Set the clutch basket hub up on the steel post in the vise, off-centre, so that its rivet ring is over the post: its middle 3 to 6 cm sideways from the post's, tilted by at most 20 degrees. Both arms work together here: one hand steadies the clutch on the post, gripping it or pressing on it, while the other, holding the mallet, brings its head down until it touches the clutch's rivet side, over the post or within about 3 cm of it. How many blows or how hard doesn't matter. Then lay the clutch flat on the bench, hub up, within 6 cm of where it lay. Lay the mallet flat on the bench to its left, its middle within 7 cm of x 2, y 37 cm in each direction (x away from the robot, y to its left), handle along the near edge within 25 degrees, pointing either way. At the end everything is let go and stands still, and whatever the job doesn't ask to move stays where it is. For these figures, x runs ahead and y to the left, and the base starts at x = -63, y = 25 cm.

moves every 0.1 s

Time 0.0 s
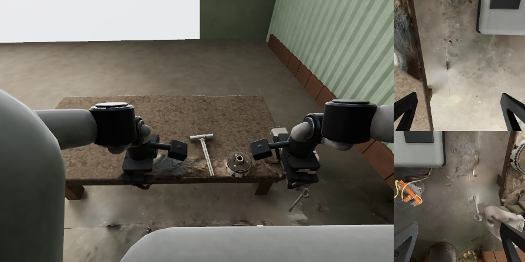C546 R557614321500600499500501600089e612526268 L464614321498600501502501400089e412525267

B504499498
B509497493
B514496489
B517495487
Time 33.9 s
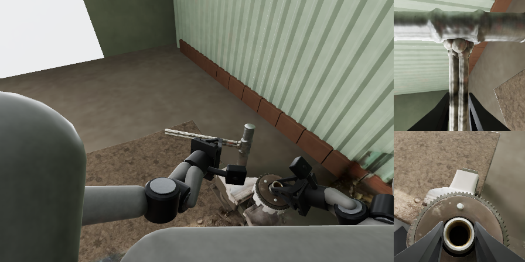C546 R559636322441559556569500572033e622541255 L517604339553525581493596474020e421560273

R503511500 L528507492513509496490
R501510502 L527508490512509496490e512533495
R501509502 L526511489507506497490e511534490
R501507501 L522515489502503499490
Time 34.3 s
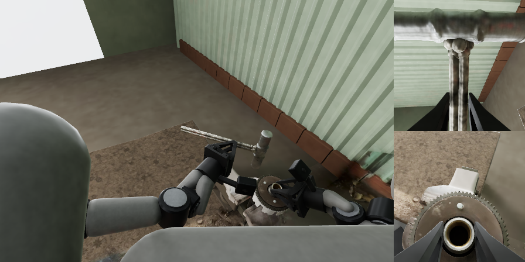C546 R559638323441558556569500573033e622544254 L526604338562509578496600492020e425570272

R502507499 L520520488
R503507498 L518519489e512526489
R503507498 L513526492e511529484
R503506498 L507533494497500499490
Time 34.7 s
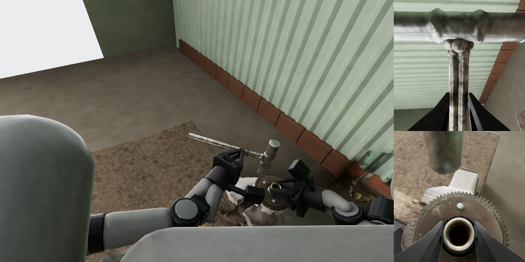C546 R558638323440557557569499573033e622545254 L532613335562509578495600493020e430580269

R503506498 L504526494496500500490
R503506497 L504519495
R503505498 L505515497e507518484
R502504499 L504520496e507521480
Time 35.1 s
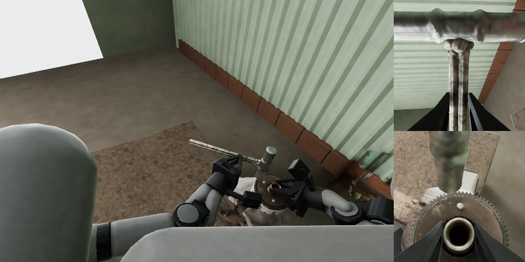C546 R558638323440557557568500573033e622545254 L532619336561508579495600493020e432585266

R503503499 L503521492497501500490
R503503499 L507518490497502499490
R503503498 L505511495e506512487
R503503499 L504507497e506513485
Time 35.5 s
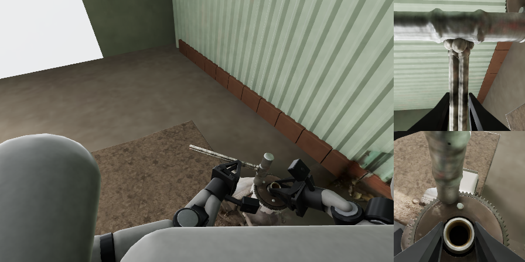C546 R558638324440557557568500573033e622545254 L532624336562509578495600493020e433589261

R503503499 L505508495497500499490
R503503499 L508509492496501499490
R503503498 L506508493497502500490
R503503499 L504510494497501500490e504509486
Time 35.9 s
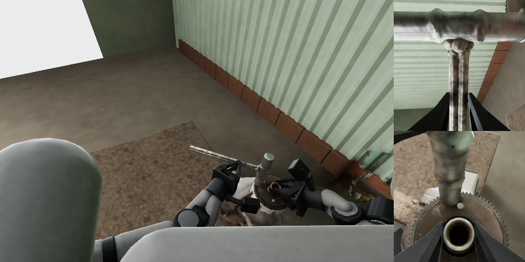C546 R558638324440557556568500573033e622545254 L532625335562508578496600493020e435591259

R502503499 L503512494e506512483
R503503499 L503513493496500500490
R502503499 L504513492495501500490
R502503499 L504512492495501501490
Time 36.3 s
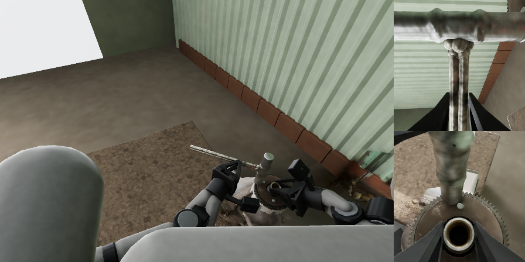C546 R558638324440557556568500573033e622545254 L532625336562507578497600494020e436593256

R503503498 L504512492496501501490
R503503498 L504512492496501501490
R502503498 L503512492495501501490
R502503498 L502512494496501501490
R502503498 L502510494497501501490
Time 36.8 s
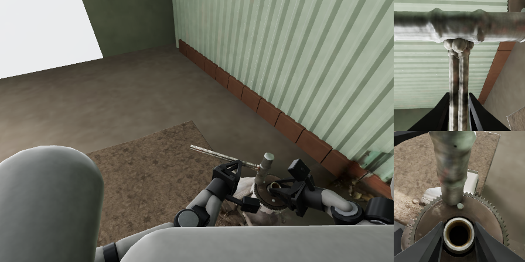C546 R558638324440557556568500573033e622545254 L533625336562507578497600494020e436593256

R502503498 L502508495
R502503498 L501507496
R502503498 L500507496
R503503498 L500507496
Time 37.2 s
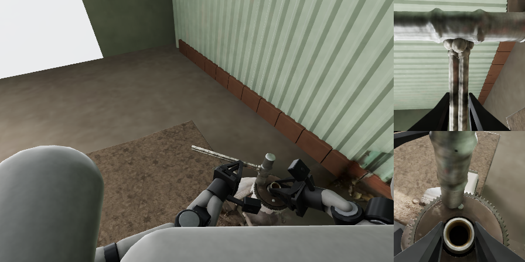C546 R558638324440557556568499573033e622545254 L534625335562507578497600493020e436593256

R502503498 L500506497
R502503498 L500505498
R502503498 L499504499
R502503498 L499504499
R502503498 L499503499
R502503498 L499504499
R502503498 L499503499
R503503498 L499503499
R502503498 L499503499
R502503498 L499503499
R502503498 L499503499
R502503498 L499503499
R502503498 L499497499
R503503498 L498490499
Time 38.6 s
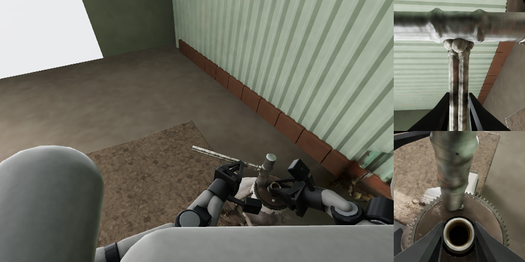C546 R558638324440557556568499573033e622545254 L534625335563508577497600492020e436593256

R502501498 L496476500
R501499499 L492462505e486490496
R501499499 L494464508504498498490e492495495
R499495498 L487457516507498497490
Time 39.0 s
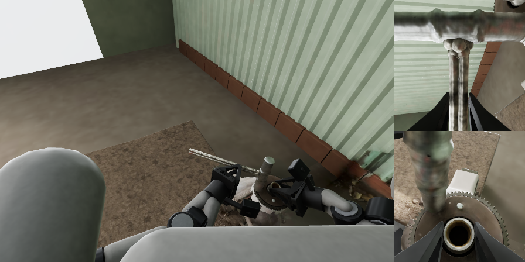C546 R558638324440557556568499573033e622545254 L531624331563518576492598483020e431590254

R498490499 L484447518507499495490
R498488500 L482444521508498495490
R497483503 L477451522507497497490
R495478504 L472458518505497497490
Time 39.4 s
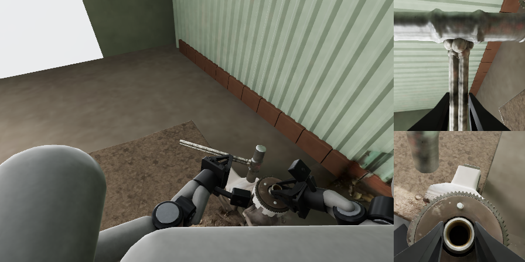C546 R559638322441560554568501573033e622542254 L525616334562519576493598482020e425584254

R495475507503501501490 L469461519505497498490
R494474506503500502490 L468465517504496498490
R494474505502500502490 L469469512502496497490
R494473505502500502490 L467474511501495498490
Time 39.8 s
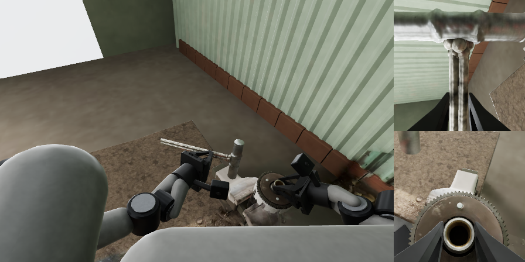C546 R559632322442560555569500573033e622536255 L510615337558526577491596474020e417573254

R491473506503500502490 L466475513501494499490
R489475506503500502490 L467474513501494499490
R489477506502500502490 L467474514501495500490e487460507
R491483505 L482472513505497499490e493471509
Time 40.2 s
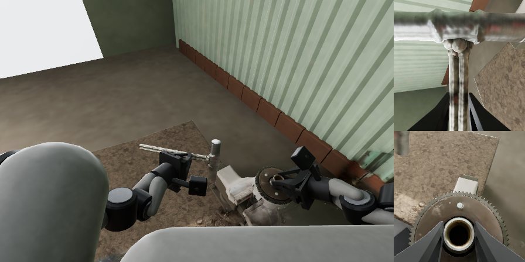C546 R556625323441559555569500573033e622532255 L493618337550539577490591460020e410558254

R485487506 L483472514505497499490
R477490507 L477476513502496498490
R470488509503500502490 L469477514501496500490
R475485510504499504490 L483474515505498500490
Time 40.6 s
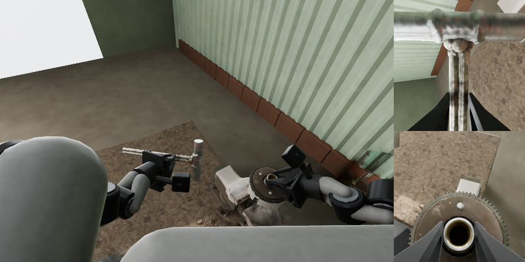C546 R551625324443561555569500572033e622535255 L481620337543547577491587451020e408548254

R475487509503499503490e495508505 L486475514505498499490
R472491509503500502490e494511508 L481478512502497498490
R464485515505499502490 L470481514500496501490
R461477525508499503490 L469485510499495502490
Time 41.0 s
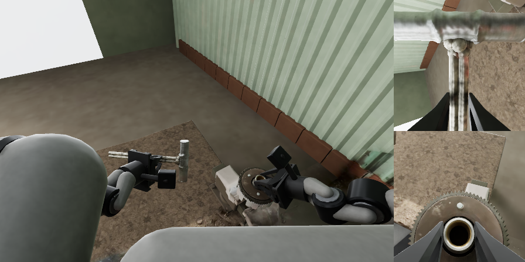C546 R543627325443561555570500572033e620541258 L470622337538555574493582442020e408540254

R462482518505499503490 L474489505498495500490
R465489509502499503490 L481492502498496499490
R466489509503499503490 L482495499497496499490
R465489510503500503490e491519516 L482497498496495499490
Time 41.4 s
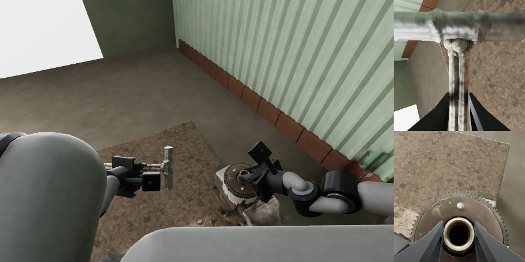C546 R532627328443561555569499572033e618550262 L459627332532565569498573432020e408533253

R466489509503500503490e490517516 L483497498496495499490
R468493506503499503490 L481499498496495500490
R467498503504499503490 L481499498496495499490
R469503499503500503490 L483499499496496499490
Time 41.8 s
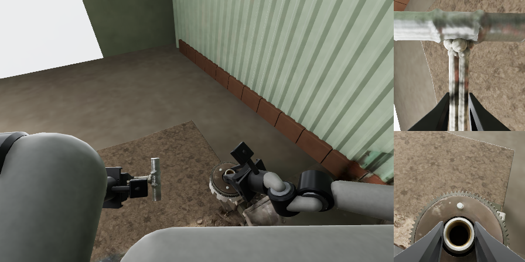C546 R522630329443560556569498572033e613560266 L449634325526575560505561421020e408529253

R468507495501500503490 L482501499495495500490
R468509494501500503490 L481502499495495500490
R469506495502500504490 L482502499496495499490
R468506491502500505490 L485505497495495499490
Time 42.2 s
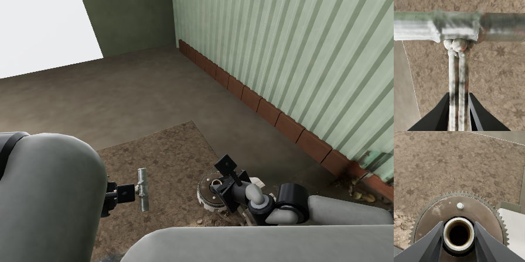C546 R513637325443561555569499573033e609574263 L440639319521583552512551415020e408527252

R471508494502500503490 L489509493494495498490
R474507495502500503490 L492509493494495497490
R477508493502500504490 L495511492495495497490
R479509491503500504490e483526480 L497512493495495497490
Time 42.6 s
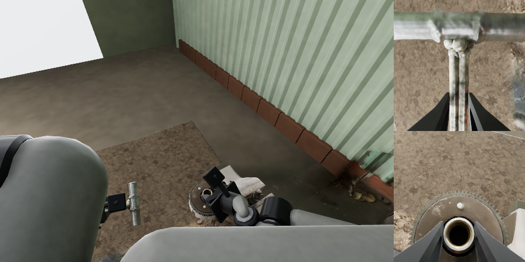C546 R506646321443561556569497573033e602585259 L433649309518590539522535409020e408529252

R480510490502501504490e482527475 L499514491494495497490
R478512486500501504490 L500515491494495496490
R478512486501499504490 L500516491495495496490
R481510490503500504490e483518479 L499515492495495496490
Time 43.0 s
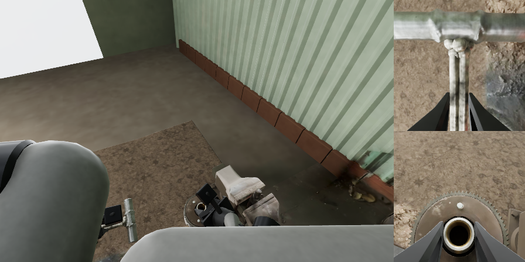C546 R501657315444561556569497573033e595593251 L430658298519595526531520407020e408534252

R481510491503500505490e481519474 L504518493494494497490
R479512488501501505490 L509521496494494498490
R480512487501500504490 L513521500495495497490
R483508494502500504490 L515522505496496498490e505523508
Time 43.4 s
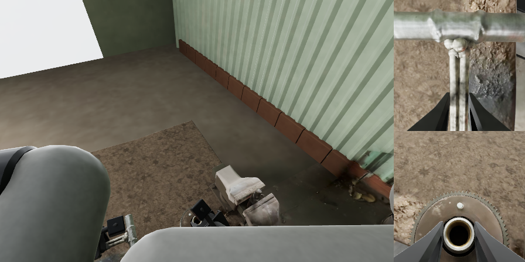C546 R498668308444562555569498572033e589599243 L431670289520597514540505408020e408542252

R483506499503500505490e479513478 L515523508497496500490e506525510
R484506500503500505490e478513474 L516519516499497500490
R487499499502501505490 L516506528504498498490
R487498499501500505490 L509506523504499499490
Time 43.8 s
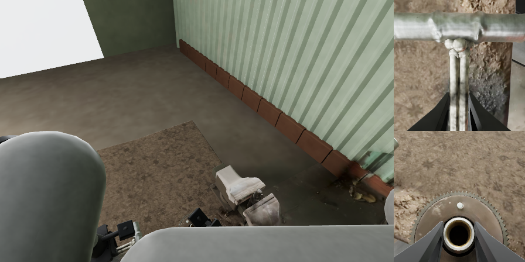C546 R496675305443562555569499573033e583603236 L436679288520598509543499410020e410551254

R491497507503501504490 L508510515
R491497508503501504490e486506488 L505511513
R492496508503500504490e486506486 L506507515503500500490
R490494506503500504490 L507503519503500500490
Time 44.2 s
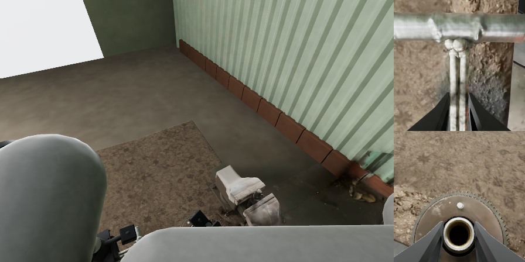C546 R496680306444562555569498572033e579604233 L435684286520598506545497411020e410556255

R488490505503500505490 L506501521504500500490
R491490508503501504490 L505500520504501500490
R492490509503501504490e491503493 L504499518504501500490
R492490508503500503490e491503492 L503499518504501500490
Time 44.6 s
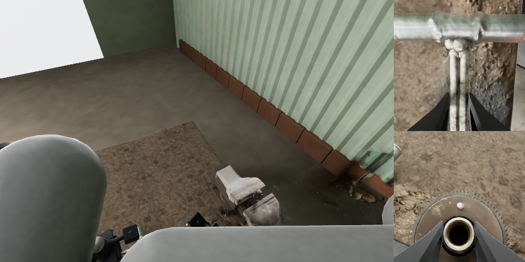C546 R496682305444562555569499572033e577605231 L436687287520598506545496411020e411558255

R492490507503500504490 L504499519505500500490
R490489508503500504490 L504499519505500500490
R491489509504501504490 L505498519505501500490
R493488509504501503490 L504496520505501500490
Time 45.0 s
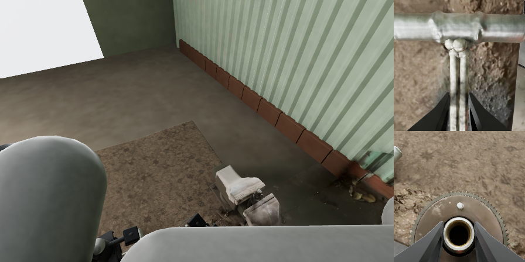C546 R495683305443561555569499573033e575606230 L436689286519598505545496411020e412560255

R493487508503500503490 L503494521505500500490
R494486509503500503490 L503493521505500500490
R494486510503501503490e497501497 L503493520505500500490
R494486510503501503490e497501497 L503493520505501500490
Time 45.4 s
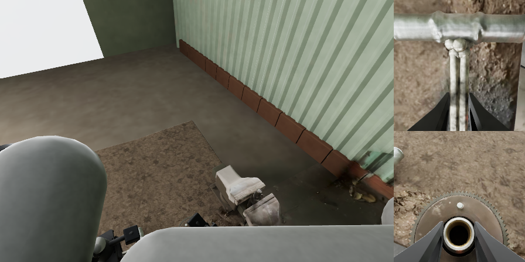C546 R494682306443560556569499572033e575606230 L436689288519598506545497411020e412560255

R494489507502500503490 L503494517504500500490
R497494503 L502496511
R498496501 L501498505
R499497501
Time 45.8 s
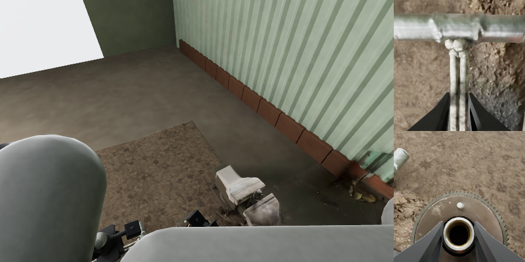C546 R494680307442559557569499572033e575606230 L437687291519598509544500410020e412560255

R499498500
hold
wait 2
R500503499 L500503500
R500506499 L500507499
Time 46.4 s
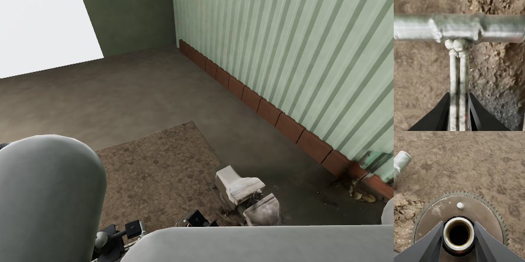C546 R493680307441558556569499573033e575606230 L437688292519598509545500410020e412560255

R500511499 L499511498
R500512500 L499512496
R500509502 L499511496500501499490
R500505503 L499508497
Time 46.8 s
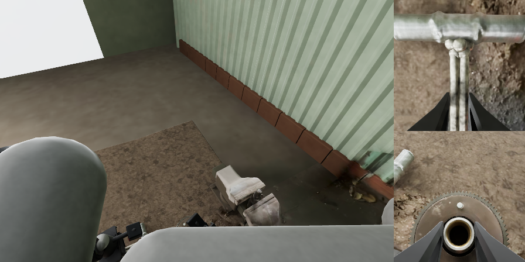C546 R493684306441558556569500573033e573607230 L437691291519598510544500410020e413564255

R500504502e492502496 L499507498
R500505502e492502496 L499507497
R499505500 L500507496
R499505500 L501506496
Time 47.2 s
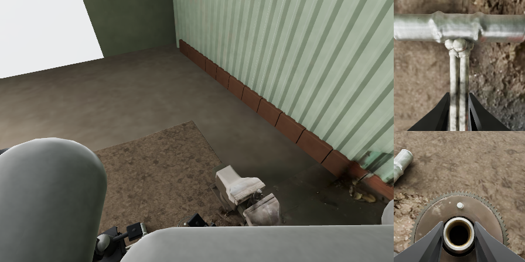C546 R493685307441558556569499573033e571607229 L437693292520597511544501410020e414565255

R500504501 L500506496
R500506500 L500506495
R501505499500501500527 L499505494498500500532
R502505499499501499527 L499504494498500500532
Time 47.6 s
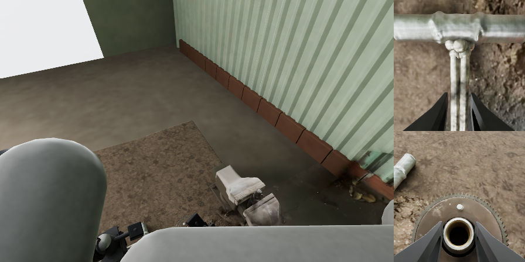C546 R492684308440556558569499572044e570607230 L438694293521597511544501410034e414566255

R502506498499500499524 L498504494498500501527
R504511494497500498505 L498504492498500501508
R505511493497500497500 L498504492
R505512492497500497500 L498504492
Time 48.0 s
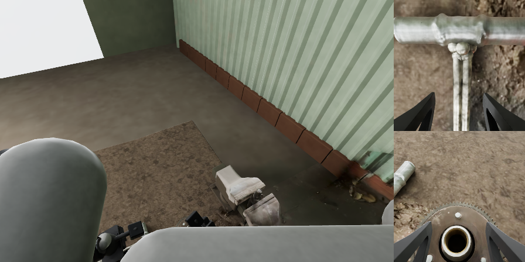C546 R491683309440555558569499572058e570608230 L438694293520597512544501410051e414566255

R505510494498500498500 L498502494
R504507496 L500502496
R502503499 L501501497
L500501498
